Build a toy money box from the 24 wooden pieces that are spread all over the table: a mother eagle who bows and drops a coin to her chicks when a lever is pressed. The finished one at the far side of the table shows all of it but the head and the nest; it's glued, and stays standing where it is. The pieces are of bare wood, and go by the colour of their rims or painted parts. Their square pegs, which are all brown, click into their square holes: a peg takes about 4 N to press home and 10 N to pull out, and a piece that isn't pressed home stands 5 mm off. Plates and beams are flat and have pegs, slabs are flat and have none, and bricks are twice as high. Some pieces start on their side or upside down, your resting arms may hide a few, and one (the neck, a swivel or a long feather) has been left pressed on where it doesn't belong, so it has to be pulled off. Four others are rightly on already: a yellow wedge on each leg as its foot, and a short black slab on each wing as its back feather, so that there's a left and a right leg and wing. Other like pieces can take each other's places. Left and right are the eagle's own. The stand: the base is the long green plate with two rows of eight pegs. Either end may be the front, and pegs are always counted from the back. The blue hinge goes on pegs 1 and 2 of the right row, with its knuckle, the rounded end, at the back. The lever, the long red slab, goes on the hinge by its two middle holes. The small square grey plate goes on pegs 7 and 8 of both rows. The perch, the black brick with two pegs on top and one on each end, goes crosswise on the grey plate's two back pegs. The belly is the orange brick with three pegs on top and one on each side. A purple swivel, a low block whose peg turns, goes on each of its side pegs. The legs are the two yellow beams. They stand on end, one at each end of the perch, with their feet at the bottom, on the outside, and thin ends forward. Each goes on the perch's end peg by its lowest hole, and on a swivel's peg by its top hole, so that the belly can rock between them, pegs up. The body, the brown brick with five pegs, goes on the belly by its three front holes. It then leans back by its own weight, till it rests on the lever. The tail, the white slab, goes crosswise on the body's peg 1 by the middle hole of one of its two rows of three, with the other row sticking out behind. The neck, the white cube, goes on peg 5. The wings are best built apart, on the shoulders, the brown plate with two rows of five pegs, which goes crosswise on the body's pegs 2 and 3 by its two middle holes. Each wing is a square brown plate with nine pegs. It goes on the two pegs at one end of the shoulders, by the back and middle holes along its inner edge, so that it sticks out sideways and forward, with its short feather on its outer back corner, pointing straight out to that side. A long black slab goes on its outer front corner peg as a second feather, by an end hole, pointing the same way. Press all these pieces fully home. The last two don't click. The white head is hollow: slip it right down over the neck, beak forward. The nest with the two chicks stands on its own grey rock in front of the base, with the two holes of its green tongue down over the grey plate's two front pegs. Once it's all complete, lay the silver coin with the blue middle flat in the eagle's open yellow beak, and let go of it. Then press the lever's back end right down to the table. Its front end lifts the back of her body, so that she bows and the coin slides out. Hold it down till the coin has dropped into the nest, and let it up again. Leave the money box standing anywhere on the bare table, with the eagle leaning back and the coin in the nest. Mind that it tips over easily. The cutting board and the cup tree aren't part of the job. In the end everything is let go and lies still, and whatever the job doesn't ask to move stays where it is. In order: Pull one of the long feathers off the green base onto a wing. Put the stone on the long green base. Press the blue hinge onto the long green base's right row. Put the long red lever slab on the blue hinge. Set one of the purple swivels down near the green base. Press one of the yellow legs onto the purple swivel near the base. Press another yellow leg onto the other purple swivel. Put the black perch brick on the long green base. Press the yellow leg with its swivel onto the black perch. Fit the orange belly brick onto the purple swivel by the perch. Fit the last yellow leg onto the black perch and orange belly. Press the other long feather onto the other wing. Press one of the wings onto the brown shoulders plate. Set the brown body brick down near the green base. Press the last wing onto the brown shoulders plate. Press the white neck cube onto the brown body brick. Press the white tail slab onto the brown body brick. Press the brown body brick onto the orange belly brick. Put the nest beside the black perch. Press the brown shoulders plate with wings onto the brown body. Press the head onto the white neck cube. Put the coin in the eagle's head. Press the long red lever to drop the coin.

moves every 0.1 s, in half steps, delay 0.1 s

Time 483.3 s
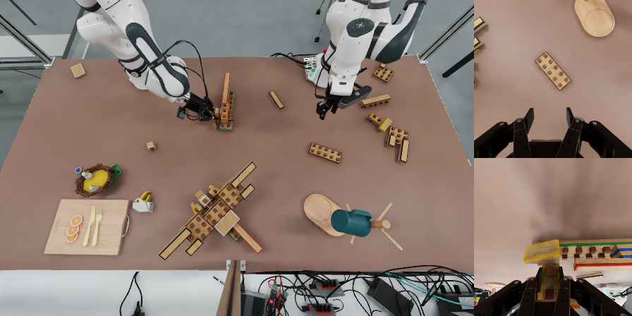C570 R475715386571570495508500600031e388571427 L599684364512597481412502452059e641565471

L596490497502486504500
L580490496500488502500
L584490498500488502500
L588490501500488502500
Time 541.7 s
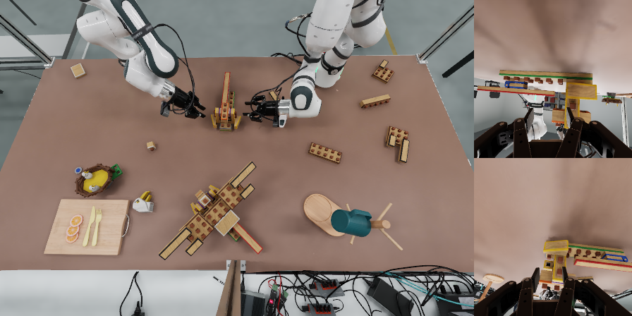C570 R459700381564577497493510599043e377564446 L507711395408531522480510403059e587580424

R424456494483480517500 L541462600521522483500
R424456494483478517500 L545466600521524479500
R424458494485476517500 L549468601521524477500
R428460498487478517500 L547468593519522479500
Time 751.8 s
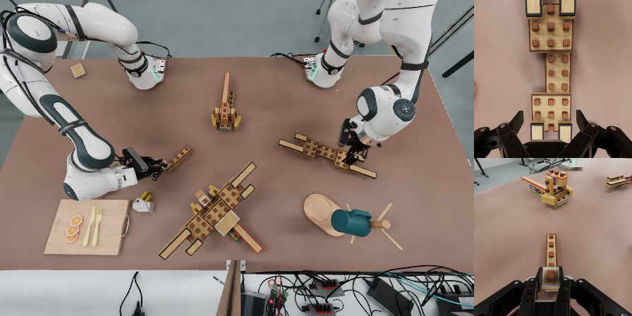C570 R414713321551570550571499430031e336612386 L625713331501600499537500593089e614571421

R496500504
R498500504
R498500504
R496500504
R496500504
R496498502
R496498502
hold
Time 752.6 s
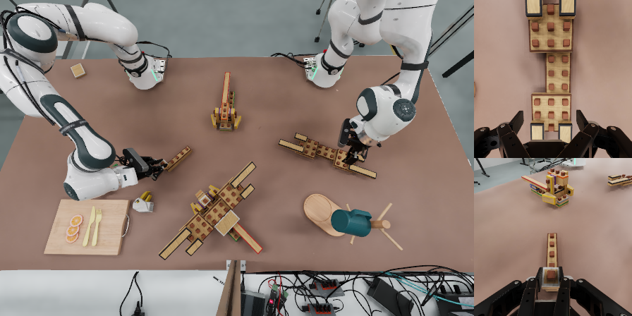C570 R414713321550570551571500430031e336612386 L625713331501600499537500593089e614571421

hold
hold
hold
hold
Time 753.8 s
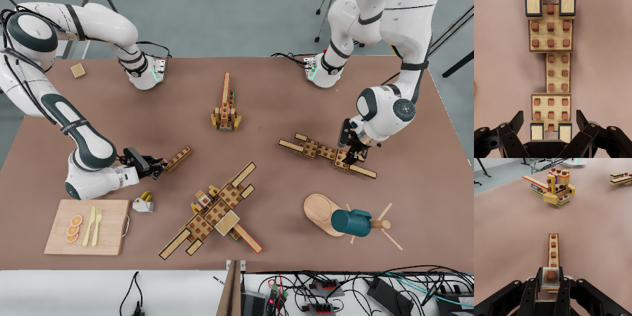C570 R414714323549571551572501430031e337611386 L625713331501600499537500593089e614571421

R504510496
R506506494
R506506494
R508506494
R506506494
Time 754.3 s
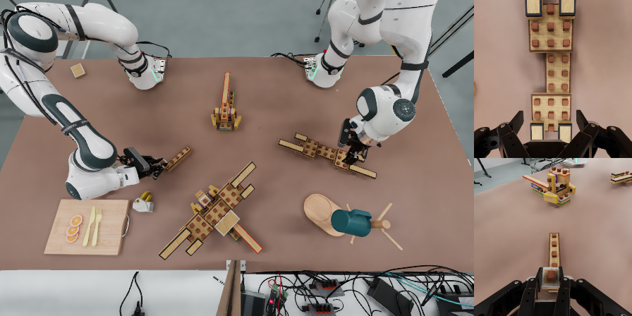C570 R413714323548571551572502430031e337611386 L625713331501600499537500593089e614571421

R506504496
R504502498
R504502498
hold
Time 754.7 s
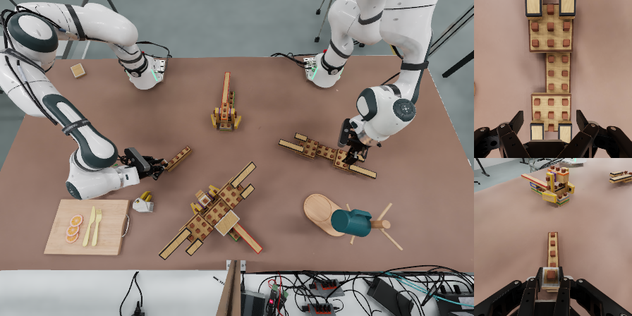C570 R414715322549571551571501430031e337611386 L625713331501600499537500593089e614571421

hold
R502502500502498496490
R504506498
R504508498
R502508498
R502506496
R500502494
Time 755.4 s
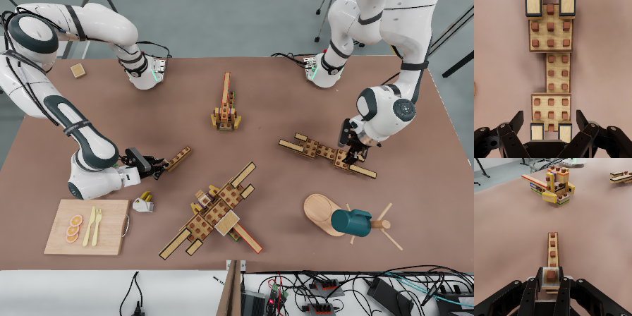C570 R414716323549570551571501430031e337612386 L625713331501600499537500593089e614571421

R500502494
R500502494
R500502494
R500502494
R500502494
R500502494
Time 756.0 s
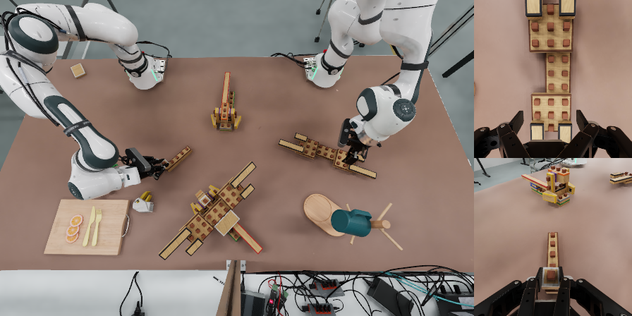C570 R414716323549570551572500430031e337612386 L625713331501600499537500593089e614571421

R498502496
R498500498
hold
R498496502
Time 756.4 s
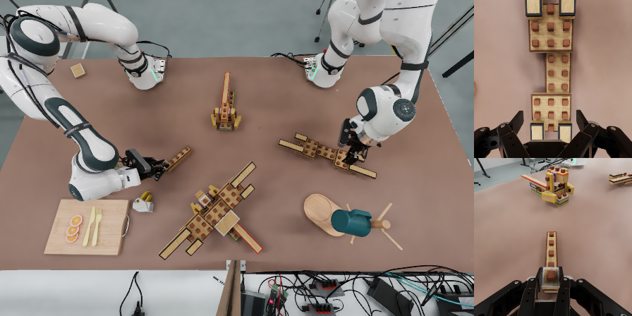C570 R415717322550570551572500430031e337614385 L625713331501600499537500593089e614571421

R498494502
R498496502
R498496502
R498496502
R498496502
R498496502
R498496502
R498496502
R498496502
R496498502
R496498502
R496498502
R496498502
hold
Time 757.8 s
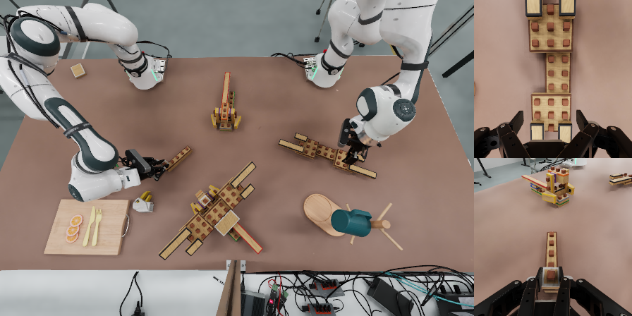C570 R415716322550570552572500431031e337614385 L625713331501600499537500593089e614571421

R498496504
R498492504
R498496504
R498500504
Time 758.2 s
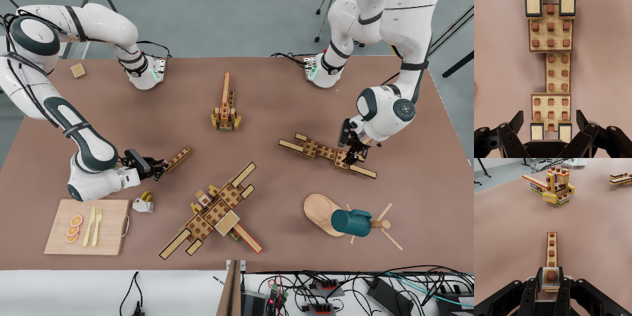C570 R414716322549570552572500431031e337613385 L625713331501600499537500593089e614571421

R500504504
R500508506
R500508506
R500508506
R500508506
R500508506
R500506504
R502504504
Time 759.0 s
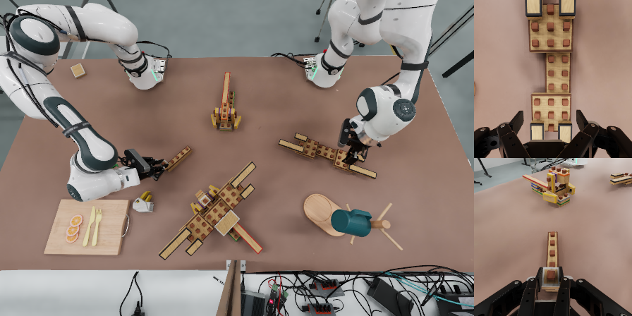C570 R414716322549570552572501431031e337613385 L625713331501600499537500593089e614571421

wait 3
R502498498
R504492498
R504496498
R504498498
R504500498
R504502498
R504502498
R504502498
R504502498
R504502498
R504502498
R504502498
hold
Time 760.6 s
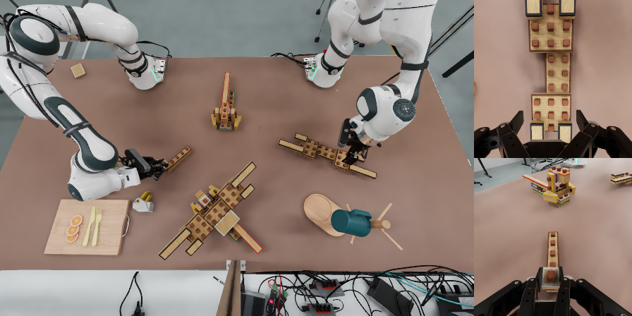C570 R414716322549570552572501431031e337613385 L625713331501600499537500593089e614571421

hold
R502504500
R500506500
R500508500
R500510500
R500514500
R500516500
R500520500
R500520500
R500520500
R500520500
R500520500
R500520500
R500520500
R500520500
R500520500
R498514498
R496508494
R498508494
R502508492
R504508494
R508508496
R508508498
R508508502
R506508506
R502506508
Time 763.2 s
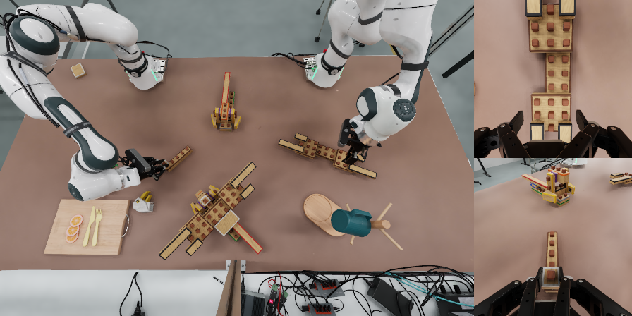C570 R415716322549570551572500431031e337613385 L625713331501600499537500593089e614571421

R496504508
R490498503
R486496495
R486496491
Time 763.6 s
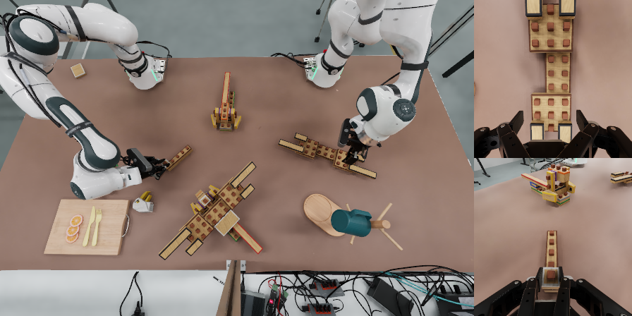C570 R415717323550570551572500430031e336613385 L625713331501600499537500593089e614571421

R489496489
R491496486
R497496484
R503496482
R507496484
R511496487
R510496493
R512496497
R508496500
R504496504
R498496504
R492494502
R488494497
R486494493
R489494487
R491494484
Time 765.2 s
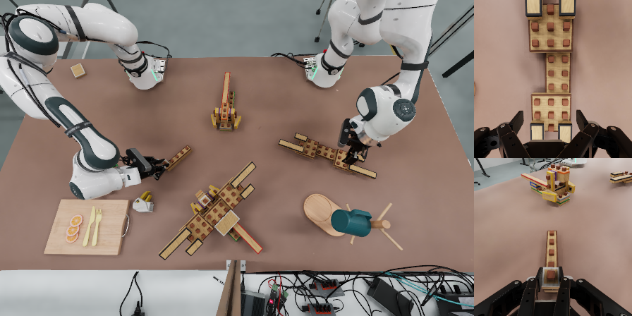C570 R414717323550570551571500430031e336613385 L625713331501600499537500593089e614571421

R497494482
R503494480
R509494482
R513494487
R513496487
R507496488
R500498492
R496498492
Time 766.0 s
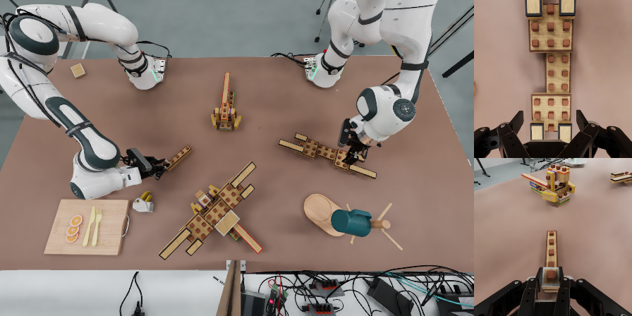C570 R415717323550570551572500430031e336613385 L625713331501600499537500593089e614571421

R496498492
R496498492
R496498492
R496498492
R496498492
R496498492
R498498492
R500498494
R504498498
R508498500
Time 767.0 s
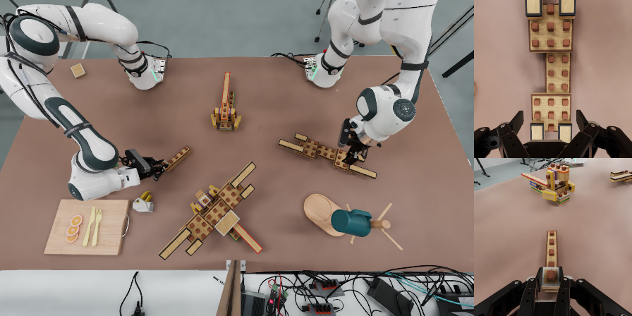C570 R413717322549570551571501430031e337613385 L625713331501600499537500593089e614571421

R508498500
R506500500
hold
hold
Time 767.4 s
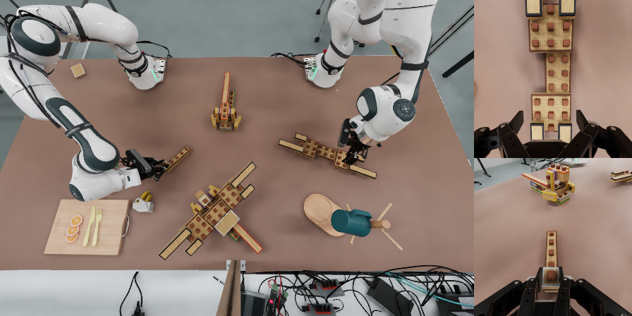C570 R414717322549570551572501431031e337614385 L625713331501600499537500593089e614571421

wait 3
R500506502
R498514502498498502490
R498514502
R498520502
R498524504
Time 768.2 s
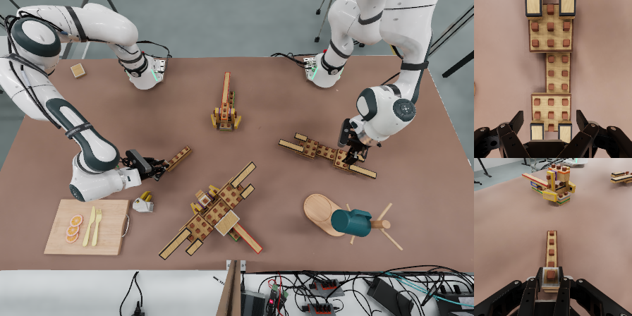C570 R414718322549570552572500431031e337614385 L625713331501600499537500593089e614571421

R496530504
R496534504
R496540504
R494544504
R494544506
R494544506
R494544504
R494544506
R494544506
R496544506
R494544506
R494544506
R496546504
R496546504500500502490
R496546504
R496546504
R496546504
R496546504
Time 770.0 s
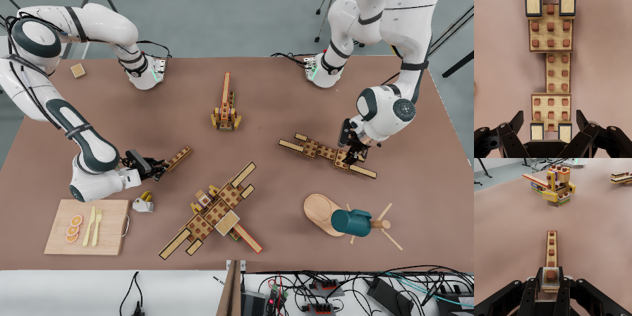C570 R414718322550570552572500431031e337615384 L625713331501600499537500593089e614571421

R496546504
R496546504
R496546504
R496546504
R498532502
R500520502500500500490
R500508500
R502498500
R502498500500500500522
R502500500500500500522
R502500500500500500522
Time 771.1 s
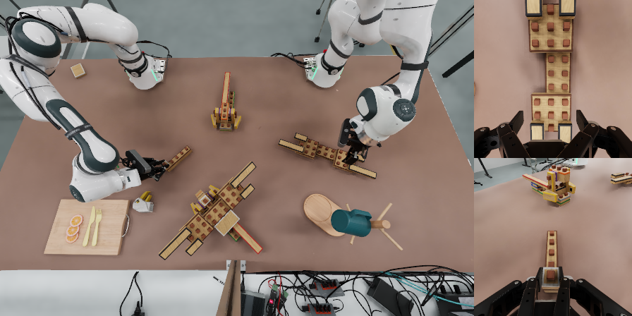C570 R414718322550569552572500431031e337615384 L625713331501600499537500593089e614571421

R502500500500500500516
hold
hold
hold
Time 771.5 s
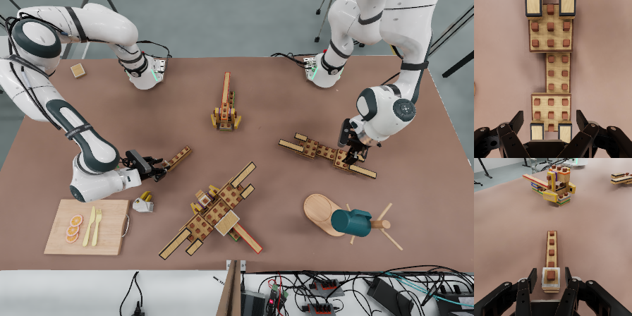C570 R414718322550569552572500431053e337615384 L625713331501600499537500593089e614571421

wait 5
R496496496
R494492494
R489484489
R485476485
R477468479
R473460475
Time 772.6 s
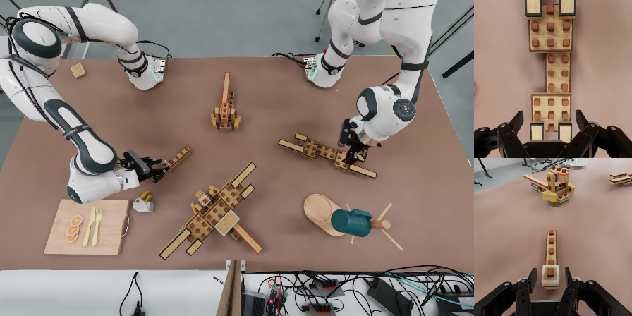C570 R413716320550569552572500431053e337615384 L625713331501600499537500593089e614571421

R471454470
R470450466
R479462477
R491476486
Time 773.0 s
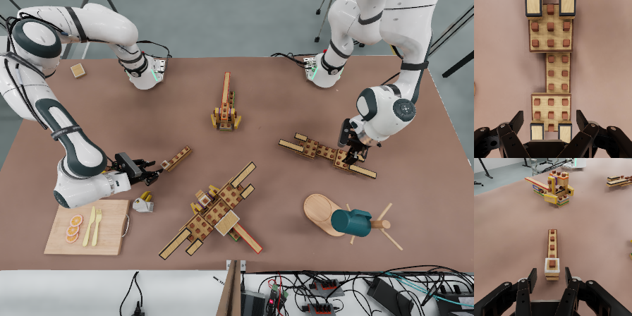C570 R408710316549570552572500431053e337615384 L625713331501600499537500593089e614571421

R500488496
R504494502
R504496504
R502496504
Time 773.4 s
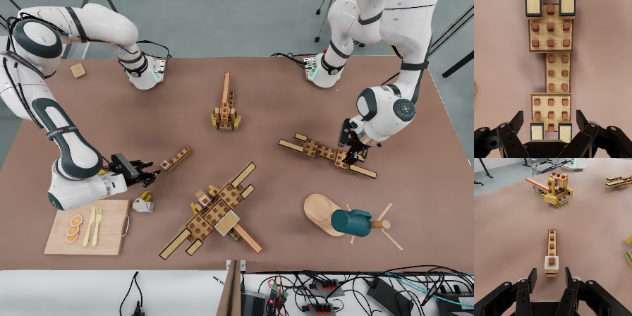C570 R408708314549570552572500431053e338615384 L625713331501600499537500593089e614571421

R500496502
hold
hold
hold
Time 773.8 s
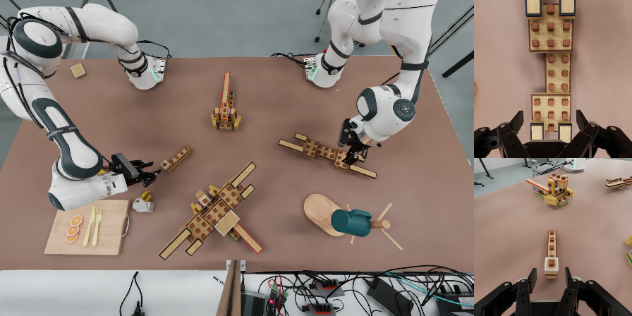C570 R408708315550569552572500431053e338615384 L625713331501600499537500593089e614571421

R494484498496500506460
R490470493489500509460
R496466500479500521460
R502464508470500531464
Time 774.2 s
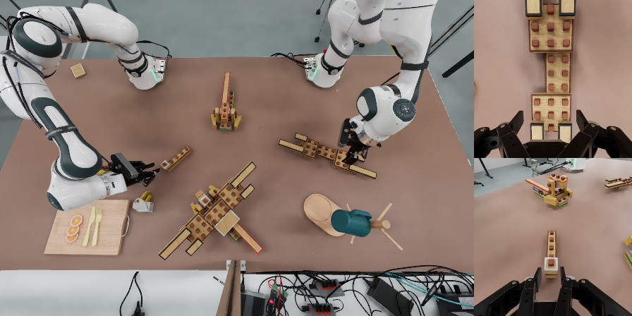C570 R408707314550570551572499431029e339613385 L625713331501600499537500593089e614571421

R505474524464500540479
R504486542462500546488
R497498554459500550500
R491502558459500550500
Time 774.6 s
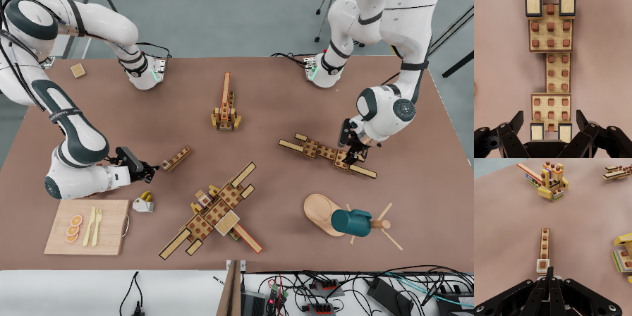C570 R413701312542582539572497431001e342602390 L625713331501600499537500593089e614571421

R485508557459502550500
R483510553459502550500
R478520541459502548500
R476526531460502544500
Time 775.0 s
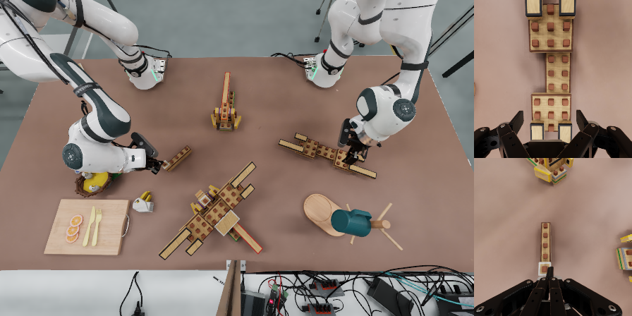C570 R416701318525594524572498431001e348588398 L625713331501600499537500593089e614571421

R477526521466500536500
R475526515472500531500
R474522509477500525500
R474520503479502523500
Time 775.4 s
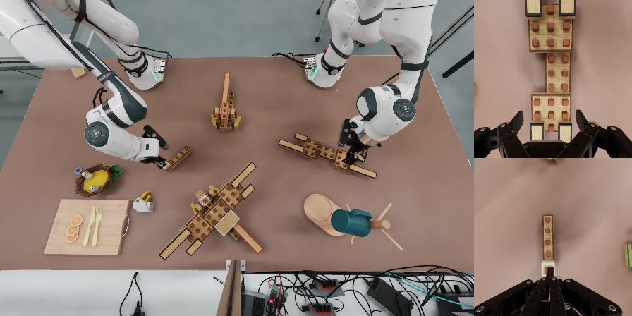C570 R416705321511599511572500431001e354582403 L625713331501600499537500593089e614571421

R478518501479502521500
R480518503479500519500
R484510505483500515500
R484502505487500513500
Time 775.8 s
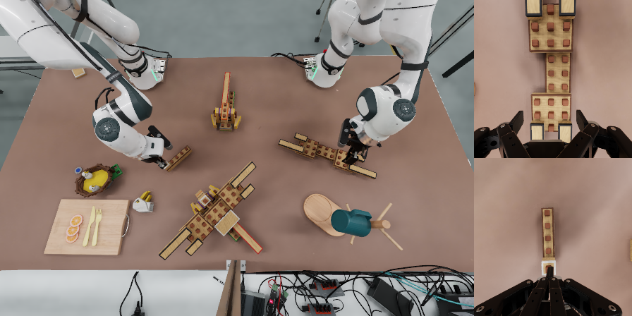C570 R415709320506600506572500431001e356581404 L625713331501600499537500593089e614571421

R482496505489500511500
R482494503489500511500
R482494503489500509500
R484496503489500509500
